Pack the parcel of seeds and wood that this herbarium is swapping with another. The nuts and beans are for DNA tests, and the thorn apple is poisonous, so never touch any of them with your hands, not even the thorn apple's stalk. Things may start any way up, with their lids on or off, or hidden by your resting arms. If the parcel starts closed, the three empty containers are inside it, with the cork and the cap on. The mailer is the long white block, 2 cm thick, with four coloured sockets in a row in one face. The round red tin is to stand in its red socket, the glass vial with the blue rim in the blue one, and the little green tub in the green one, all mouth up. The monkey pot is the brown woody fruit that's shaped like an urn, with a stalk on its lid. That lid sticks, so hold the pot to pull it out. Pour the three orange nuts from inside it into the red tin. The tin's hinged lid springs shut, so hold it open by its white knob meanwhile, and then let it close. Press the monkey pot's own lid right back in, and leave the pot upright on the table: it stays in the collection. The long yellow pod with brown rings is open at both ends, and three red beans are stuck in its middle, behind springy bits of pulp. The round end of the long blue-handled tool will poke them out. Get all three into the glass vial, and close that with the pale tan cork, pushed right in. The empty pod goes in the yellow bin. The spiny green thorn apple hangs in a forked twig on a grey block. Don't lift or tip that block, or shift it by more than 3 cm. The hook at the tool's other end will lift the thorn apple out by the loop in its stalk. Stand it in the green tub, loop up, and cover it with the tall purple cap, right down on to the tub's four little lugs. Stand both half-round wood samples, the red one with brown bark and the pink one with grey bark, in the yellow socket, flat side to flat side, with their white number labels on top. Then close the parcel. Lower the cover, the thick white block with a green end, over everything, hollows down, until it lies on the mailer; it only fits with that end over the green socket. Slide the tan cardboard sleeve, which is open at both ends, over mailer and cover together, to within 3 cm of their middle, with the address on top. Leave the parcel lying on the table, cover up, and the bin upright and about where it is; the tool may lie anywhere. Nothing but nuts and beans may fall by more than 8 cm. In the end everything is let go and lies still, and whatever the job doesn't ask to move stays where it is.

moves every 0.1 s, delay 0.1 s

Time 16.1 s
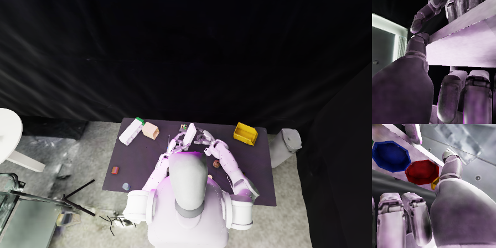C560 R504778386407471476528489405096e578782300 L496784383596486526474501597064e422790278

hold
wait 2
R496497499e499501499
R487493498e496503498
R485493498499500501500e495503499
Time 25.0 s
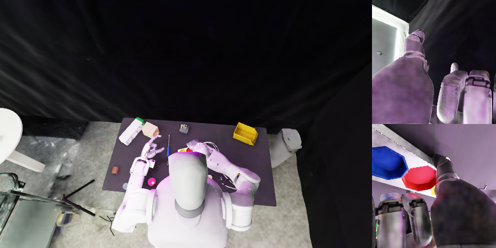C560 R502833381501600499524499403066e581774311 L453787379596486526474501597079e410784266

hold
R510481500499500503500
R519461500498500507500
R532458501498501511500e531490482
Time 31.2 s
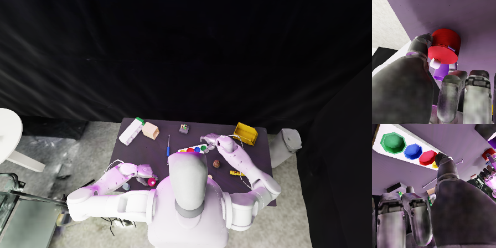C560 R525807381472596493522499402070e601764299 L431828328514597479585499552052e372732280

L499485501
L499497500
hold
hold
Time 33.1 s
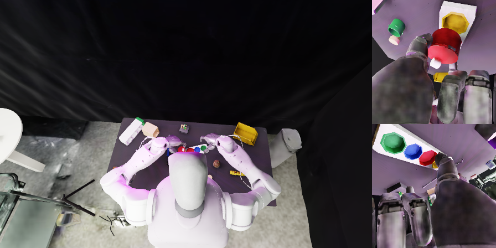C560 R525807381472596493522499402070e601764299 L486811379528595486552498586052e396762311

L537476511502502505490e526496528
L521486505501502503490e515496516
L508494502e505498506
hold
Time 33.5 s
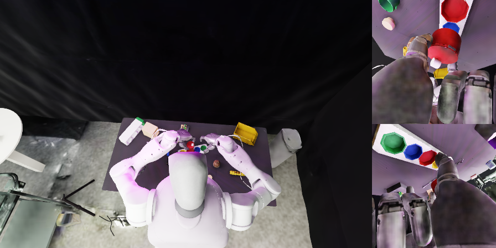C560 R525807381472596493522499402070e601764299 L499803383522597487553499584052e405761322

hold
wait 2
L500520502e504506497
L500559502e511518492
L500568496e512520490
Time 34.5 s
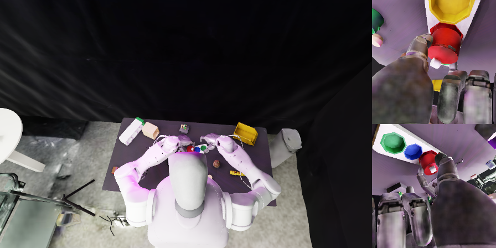C560 R525807381472596493522499402070e601764299 L499823383522597487553500585052e409767319

hold
L500501499
L500503499
L500504499
L500504499
L500504499
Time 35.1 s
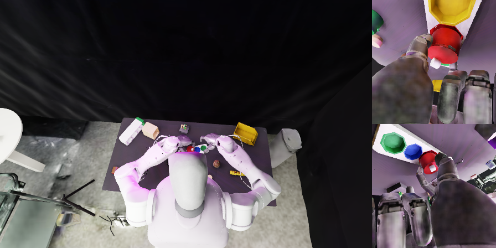C560 R525807381472596493522499402070e601764299 L499824383522597487553499585052e409767319

L500504499
L500504499
L500503499
L500503499
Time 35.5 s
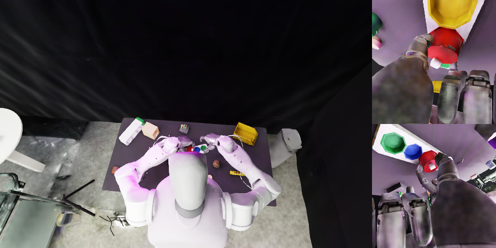C560 R525807381472596493522499402070e601764299 L499825382522597487553499585052e409767319

L500504500
L500504500e499496503
L500504500e499496503
L499503501
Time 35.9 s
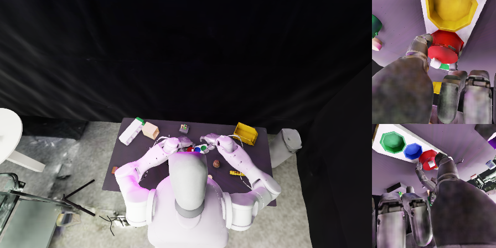C560 R525807381472596493522499402070e601764299 L499827382522597486554499584052e410767319

L499504500
L499505500
L500503500
hold
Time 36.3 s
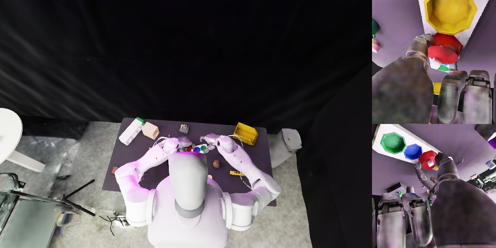C560 R525807381472596493522499402070e601764299 L499828383522597487553499585052e410767320

hold
hold
L500500500
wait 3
L500500500500500500516
L500500500500500500516
L500500500500500500509
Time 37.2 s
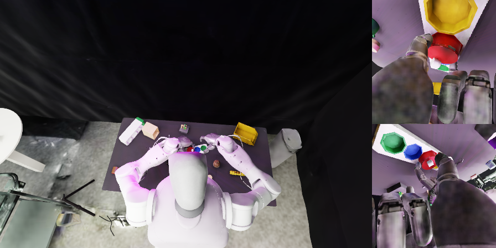C560 R525807381472596493522499402070e601764299 L499828383522597487553499585056e410767320

hold
L491480500500497498500
L481461500499493497500
L467459503498489496500
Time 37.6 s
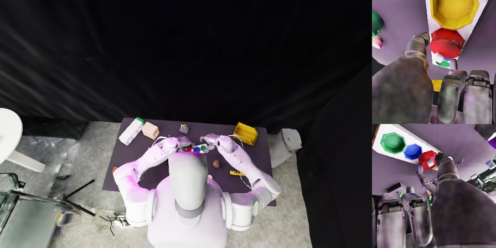C560 R525807381472596493522499402070e601764299 L497822382524596487551499586061e406765318

L461463502497487494500
L457465501497485494500
L458465501498486494500
L475481501499492497500
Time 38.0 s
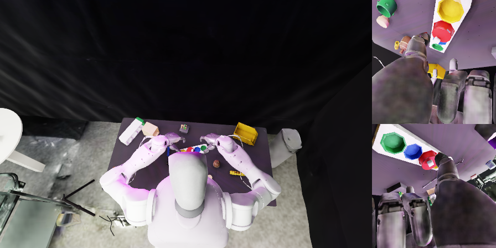C560 R525807381472596493522499402070e601764299 L481806382535593489533498594061e393760310

L492496501
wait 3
R499500500e500500500
R497499498499500502500e500501499
R495498496498501505500e500502497
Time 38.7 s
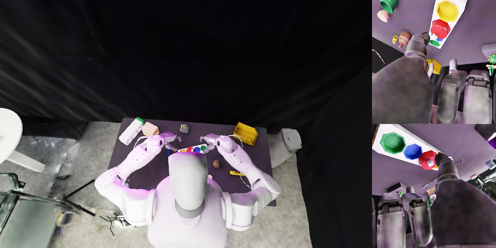C560 R524807381472596492522499402070e601764299 L477803383537592490529498596061e389758307

R492497495498502507500e500503495
R490496493497502509500e500504494
R488494492496503511500e500505493
R487492491495503513500e499506491
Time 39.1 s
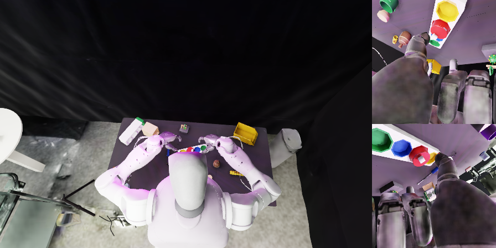C560 R520805377459590489519496402070e601766297 L477803383537592490529498596061e389758307

R487490491494504515500e499507490
R486488490494505517500e500507488
R487486491493506518500e500507487
R489484492492507519500e500507486
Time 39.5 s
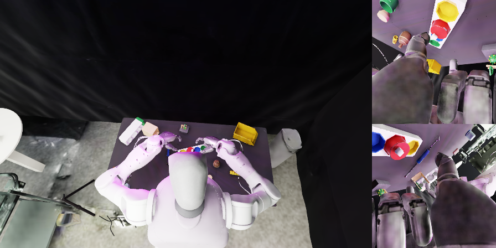C560 R514799373437576484513491401070e601769292 L477803383537592490529498596061e389758307

R491482492491508520500e500507484
R494481493490509521500e500507483
R497480495490510522500e499507482
R501479497489511522500e499506481
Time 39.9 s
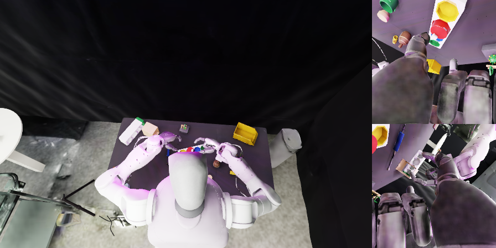C560 R511791371417553484506480402070e601772286 L477803383537592490529498596061e389758307

R505480498488512522500e499505480
R509481500487512522500e499505479
R514482501486513523500e499504479
R518483502485514523500e500503477
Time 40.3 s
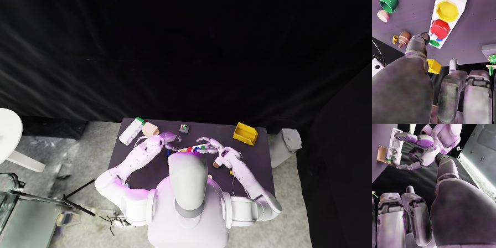C560 R514782371402519494498463407070e601774277 L477803383537592490529498596061e389758307

R521487503484514522500e500502477
R525490503483514522500e499501477
R528494502483514522500e499499476
R530497502482514521500e500498476
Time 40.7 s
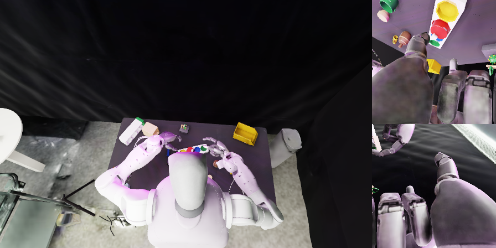C560 R525776373402486515497440420070e601774267 L477803383537592490529498596061e389758307

R531500501481514521500e499497476
R532504499481514521500e499496476
R532508497481513520500e500494476
R531510495480512519500e500493477
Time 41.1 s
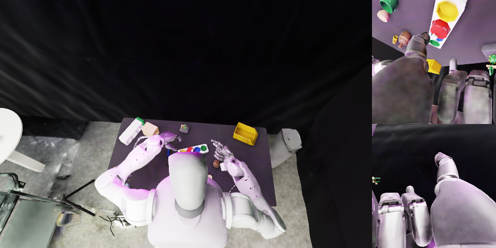C560 R539777373416465541505420441070e600773257 L477803383537592490529498596061e389758307

R530512493480512519500e500492477
R528514490481511519500e500491478
R526515488481510518500e500490479
R523516487481509517500e500489480
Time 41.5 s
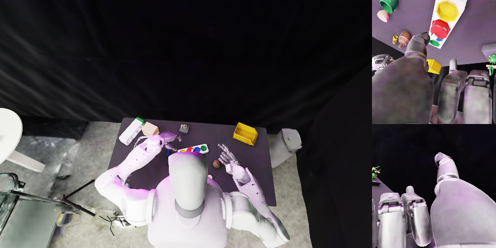C560 R552782370437460566521409465070e600769247 L477803383537592490529498596061e389758307

R520516485481508517500e500488481
R517515483482507517500e500488482
R515514482483507516500e500487483
R512513482483506515500e500487484
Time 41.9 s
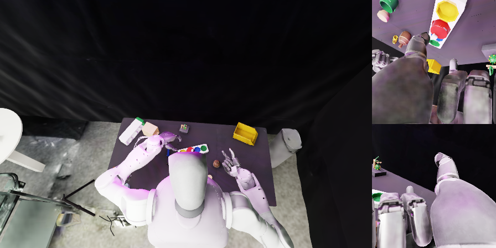C560 R560789364455467583542410487070e601764239 L477803383537592490529498596061e389758307

R509512482484505515500e500487486
R507510482485505514500e500487487
R505509482486504513500e500487488
R503508483487503513500e500488489
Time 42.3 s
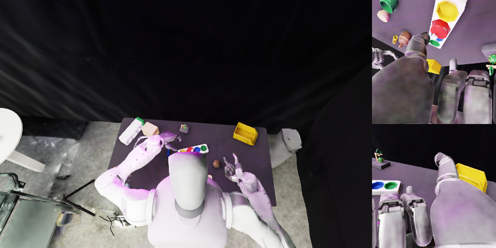C560 R564794356468480593560420503070e601758233 L477803383537592490529498596061e389758307

R501506484488503512500e500488490
R500504484490503511500e500489491
R500503486491502510500e500490492
R499503488492501509500e500491494
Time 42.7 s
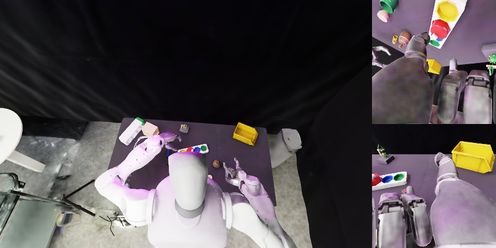C560 R565797349475491596574434513070e601753229 L477803383537592490529498596061e389758307

R498502489493501507500e500492495
R498501491494501506500e500493496
R499501493495501505500e500495497
R499500495497500503500e500496498
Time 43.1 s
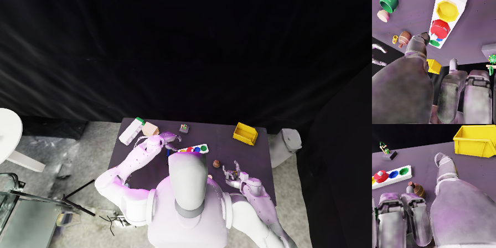C560 R564797345477498597580443518070e601750227 L477803383537592490529498596061e389758307

R499500497e500498499
Re500499500
hold
hold
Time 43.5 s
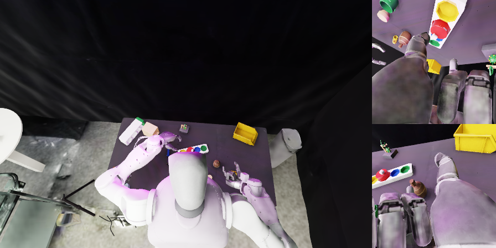C560 R564798344477499597581445519070e601750227 L477803383537592490529498596061e389758307

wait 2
R499503501498501503500e500503501
R497511502495503508500e499508504
R494521503491505514500e499514508
R488527503488505519500e498519511
R483530503486505521500e498521514
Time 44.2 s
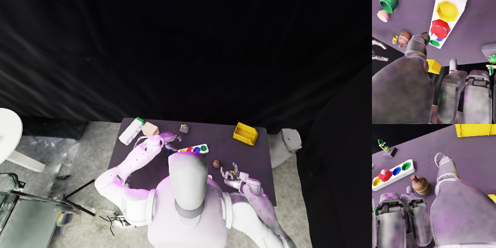C560 R561806345482508598592465519070e600755230 L477803383537592490529498596061e389758307

R480529503485504521500e498520516
R479526502486502519500e499518516
R482519501490501515500e499514513
R488512501494501509500e499508508
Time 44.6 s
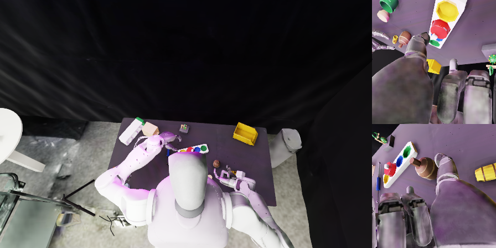C560 R553816345483521596598493519070e600761235 L477803383537592490529498596061e389758307

R495504501497500503500e500503503
R500501500
hold
hold
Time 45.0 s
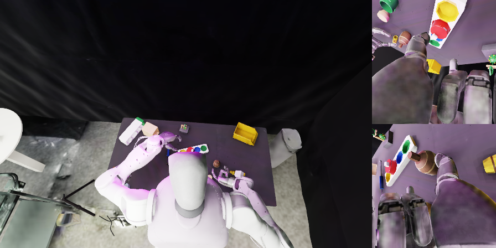C560 R551818345482524595598499519070e599765237 L477803383537592490529498596061e389758307

hold
R502508506501501500500e493510503
R502526521e480531513
R494536532e471544525
R489528528e476534524
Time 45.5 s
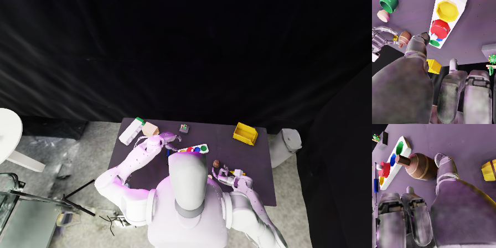C560 R552826351483524595598498518070e595770240 L477803383537592490529498596061e389758307

R492511513e489515512
R498501503
hold
hold
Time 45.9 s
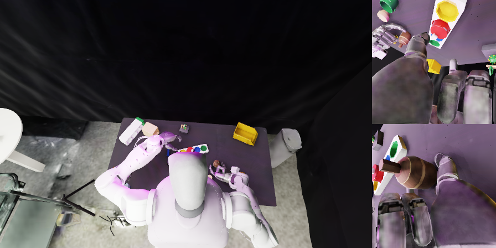C560 R549830356482524596598499518070e590778245 L477803383537592490529498596061e389758307

hold
R500500500499499500460
R500500500499499500460
R500500500500500500482
R500500500500500500489
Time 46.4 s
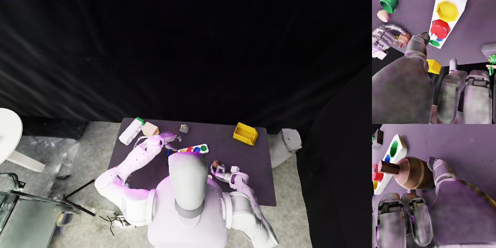C560 R549830356482524595598499519044e590778245 L477803383537592490529498596061e389758307

R500500500500500500489
R500500500500500500489
R500487501
R500475503
R500473509e517490506
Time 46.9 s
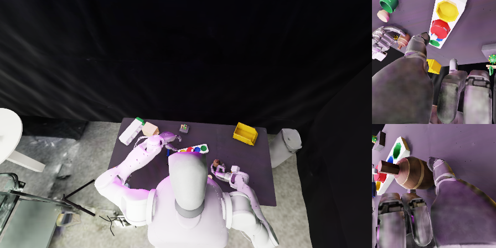C560 R549826356482524595598499519044e591777245 L477803383537592490529498596061e389758307

R500475515e522489514
R501486510
R500496502
hold
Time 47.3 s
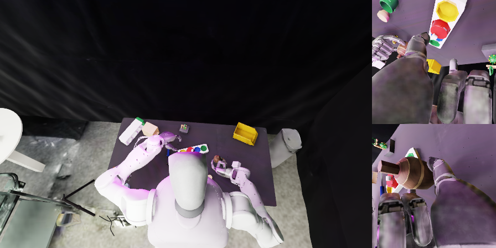C560 R549818360482524595598499519044e595775248 L477803383537592490529498596061e389758307

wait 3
R497501503501500500490e499502503
R487503511504501500490e495508509
R473503520508501500490e490515517
R459501526512500500490e486519525
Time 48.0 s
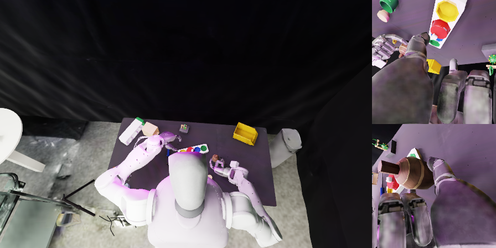C560 R545819364483520596598498518044e594777251 L477803383537592490529498596061e389758307

R447495530515498500490e483521531
R439488529518495499490e482519536
R435482524519494499490e483516536
R439479517518493499490e484512534
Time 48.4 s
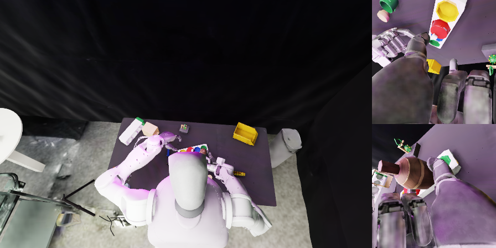C560 R522817375479497598597492521044e587784263 L477803383537592490529498596061e389758307

R451480510516493499490e488507527
R470486505510496499490e493504517
R488494501503498500490e497501506
R498499500
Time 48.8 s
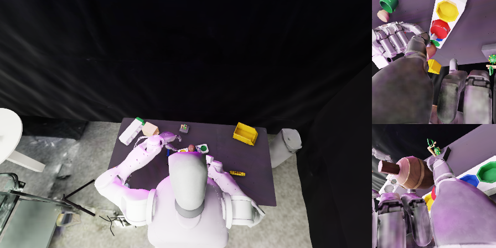C560 R505810379471480594596487526044e583787273 L477803383537592490529498596061e389758307

hold
hold
hold
L500500500500500500475
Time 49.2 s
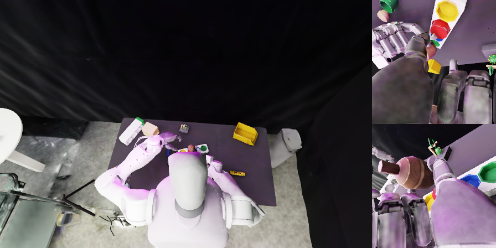C560 R505810379471480594595487527044e582787273 L477803383537592490529498596061e389758307

L500500500500500500475
L500500500500500500490
hold
hold
